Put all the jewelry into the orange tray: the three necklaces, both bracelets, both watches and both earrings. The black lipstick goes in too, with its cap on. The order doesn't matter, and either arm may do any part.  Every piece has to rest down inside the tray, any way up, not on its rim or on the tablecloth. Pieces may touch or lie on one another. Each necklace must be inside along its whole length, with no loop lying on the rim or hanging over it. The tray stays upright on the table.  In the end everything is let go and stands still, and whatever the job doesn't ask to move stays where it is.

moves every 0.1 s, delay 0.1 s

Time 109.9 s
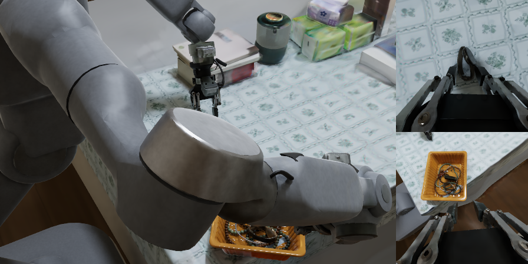C539 R562694416499587550600500502040e501577333 L512733547514590459404501471038e443595573

hold
L501494496
L502489493
L506475486500500499490
L508466482499500498490
L514458470498501497490
L516456462
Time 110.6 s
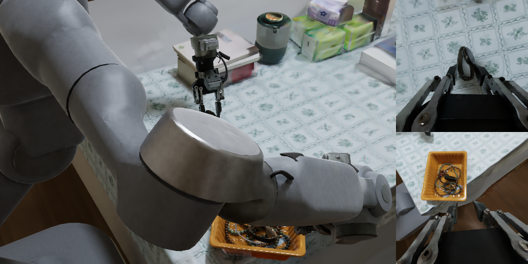C539 R562694416499587550600500502040e501577333 L515723542515590460405502470038e442589575

L519463452498501497490e500489501
L522472446498501496490e504499498
L523485438497501497490
L525494434497501497490
L525498433497501497490
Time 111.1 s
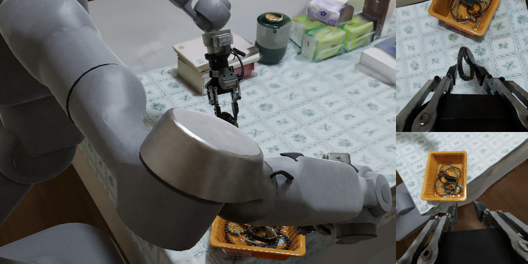C539 R562694416499587550600500502040e501577333 L529709514520588457405507470038e447587572

L524500435497501497490e522524481
L526501436498501497490e521529478
L527502437497500497490
L524509446497500496490
L521517456498500497490
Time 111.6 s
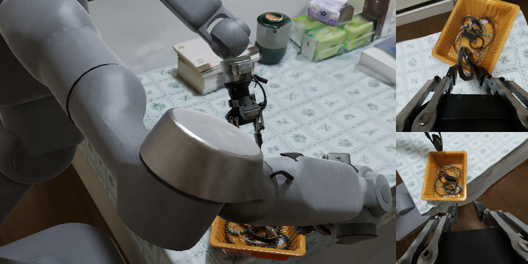C539 R562694416499587550600500502040e501577333 L542710482525585453405512471038e459598560

L514528471
L511531478499500498490e504536478
L506530491e496535486
L502527494
L503516497
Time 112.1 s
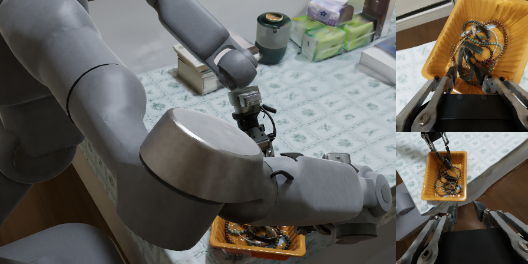C539 R562694416499587550600500502040e501577333 L546723472526584452405513471038e463611551

L502509500
L500504502500499500522
L499502500500500500522e495508501
L499501500500500500520e495507501
L499500500500499500508
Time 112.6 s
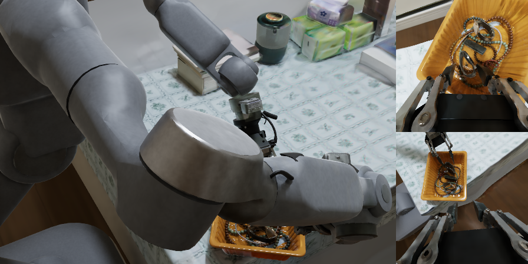C539 R562694416499587550600500502040e501577333 L547725472527583452405513470058e463614549

L499501502
hold
hold
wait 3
L499494501
L499489502
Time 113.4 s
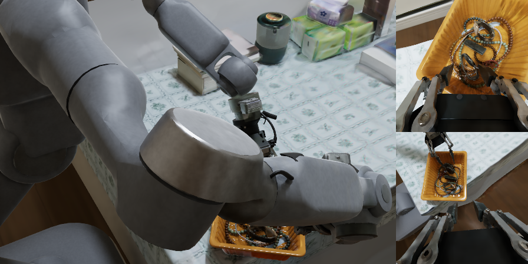C539 R562694416499587550600500502040e501577333 L546725472527584452406513470059e461613551

L498475506500500500506
L495466508499500500506
L491457515499501499509e481485529
L485453519499501499506e475484532
L484458519
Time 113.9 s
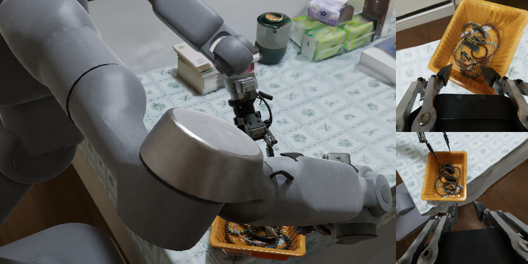C539 R562694416499587550600500502040e501577333 L542710480527584453406513470068e456607560

L484465516
L486478511
L491486509
L496493503
L499496500
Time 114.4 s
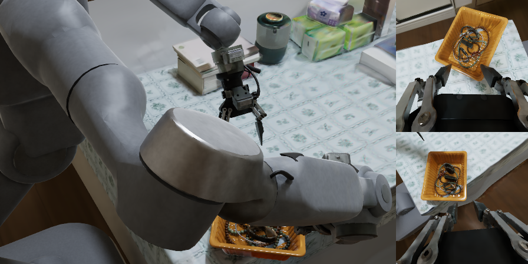C539 R562694416499587550600500502040e501577333 L536700487527584452406513470069e448602569

L501497498
L501498499
L502498500
L502498500
L502498500
hold
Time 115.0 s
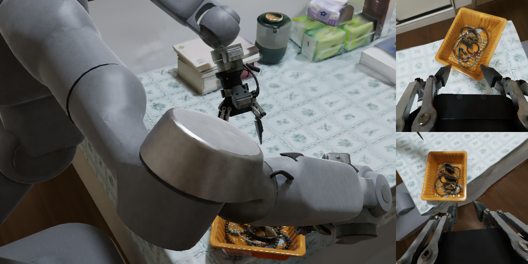C539 R562694416499587550600500502040e501577333 L536700486527583452405513470069e447601569

hold
hold
hold
hold
hold
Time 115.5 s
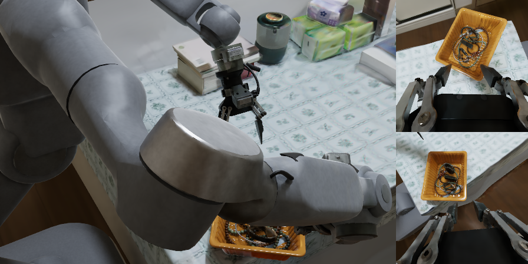C539 R562694416499587550600500502040e501577333 L536700486527583452405513470069e447601569

hold
hold
hold
hold
hold
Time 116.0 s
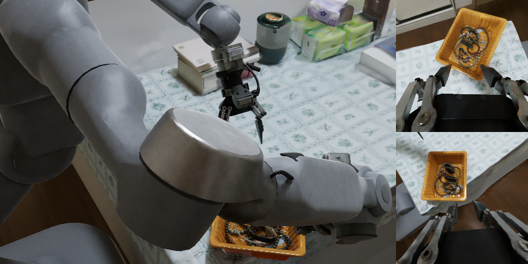C539 R562694416499587550600500502040e501577333 L536700486527583452405513470069e447601569

hold
hold
hold
